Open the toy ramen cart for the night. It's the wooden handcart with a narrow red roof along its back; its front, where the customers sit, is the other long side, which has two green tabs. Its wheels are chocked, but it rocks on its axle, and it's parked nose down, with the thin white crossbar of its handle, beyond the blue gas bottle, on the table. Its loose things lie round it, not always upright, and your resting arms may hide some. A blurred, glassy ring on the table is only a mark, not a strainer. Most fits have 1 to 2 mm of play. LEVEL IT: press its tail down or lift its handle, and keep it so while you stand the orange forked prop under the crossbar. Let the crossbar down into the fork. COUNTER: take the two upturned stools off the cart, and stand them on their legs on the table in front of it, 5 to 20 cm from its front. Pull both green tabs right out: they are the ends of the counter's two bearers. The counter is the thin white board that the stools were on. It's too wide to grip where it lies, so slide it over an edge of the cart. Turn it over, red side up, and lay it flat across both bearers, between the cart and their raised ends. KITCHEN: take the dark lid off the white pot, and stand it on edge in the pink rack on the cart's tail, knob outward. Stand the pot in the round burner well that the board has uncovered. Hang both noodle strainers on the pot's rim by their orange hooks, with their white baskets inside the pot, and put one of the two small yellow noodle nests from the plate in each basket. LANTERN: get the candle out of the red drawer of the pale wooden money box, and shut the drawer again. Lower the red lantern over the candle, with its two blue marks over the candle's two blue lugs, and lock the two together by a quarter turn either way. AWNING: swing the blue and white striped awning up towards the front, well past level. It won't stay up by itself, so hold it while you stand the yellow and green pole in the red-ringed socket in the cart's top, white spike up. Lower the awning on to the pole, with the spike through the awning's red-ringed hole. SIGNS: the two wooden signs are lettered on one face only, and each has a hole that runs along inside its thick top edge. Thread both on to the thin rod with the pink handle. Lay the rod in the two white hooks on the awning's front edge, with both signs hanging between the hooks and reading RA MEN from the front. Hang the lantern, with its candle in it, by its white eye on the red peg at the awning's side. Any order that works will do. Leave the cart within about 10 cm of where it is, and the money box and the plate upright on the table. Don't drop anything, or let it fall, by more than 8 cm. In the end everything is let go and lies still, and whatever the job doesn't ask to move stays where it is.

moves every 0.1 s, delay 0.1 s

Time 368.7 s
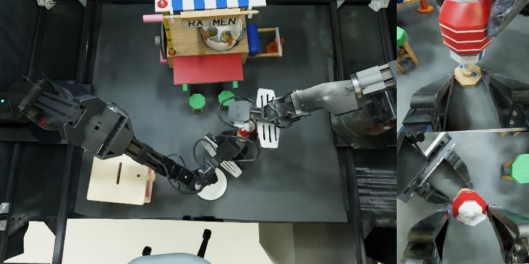C577 R534683296465594501500499600048 L534703295566533567571501430041

R501512500
R501511500
R501510500
R501509500
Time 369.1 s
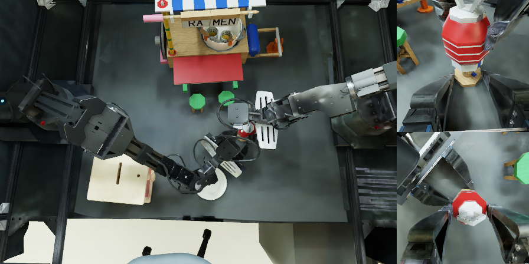C577 R534686296465594501500499600048 L534703295566533567571501430041

R501509500
R501510500
R501507500
R502504500
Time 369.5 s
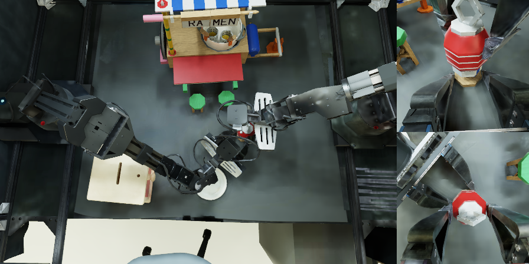C577 R533689296465594501500499600048 L534703295566533567571501430041

R501502500
R502502500
R501502500
R501502500
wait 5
R500501499
R501503499
R501504499
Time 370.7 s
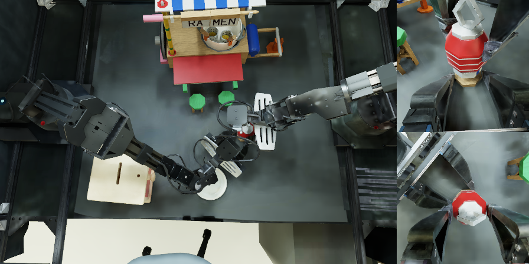C577 R534690296465594501500499600048 L534703295566533567571501430041

R500504499
R500504499
R500504499
R501505499
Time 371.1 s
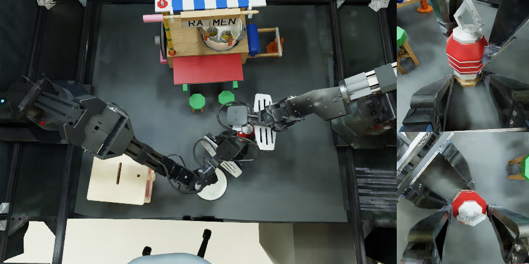C577 R534691296465594501500499600048 L534703295566533567571501430041

R500504499
R501507499
R500507499
R500505499
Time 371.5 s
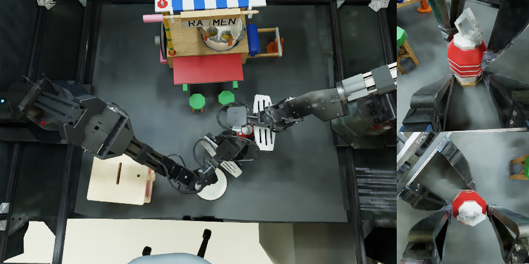C577 R534693296465594501500499600048 L534703295566533567571501430041

R500503499
R500503499
R501503499
R501503500
R501503499
R500502499
R501503499
R501503499
R501503499
R500502499
R501503499
R501503499
R500502499
R501503499
R501503499499491500490
R500503499499482500490
R501502500499479500490
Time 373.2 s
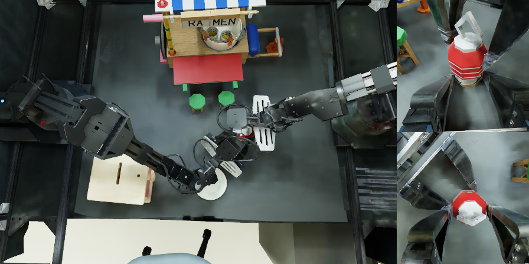C577 R534693296465593497488499599048 L534703295566533567571501430041

R501502500499479500490
R502503500499479499490
R502503500499478499490
R501502500500477499490
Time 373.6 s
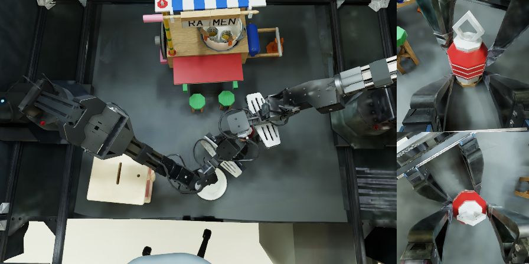C577 R534693296466593488465499594048 L534703295566533567571501430041

R501502500500478499490
R501502500500477499490
R501503500500476499490
R502503501499477498490
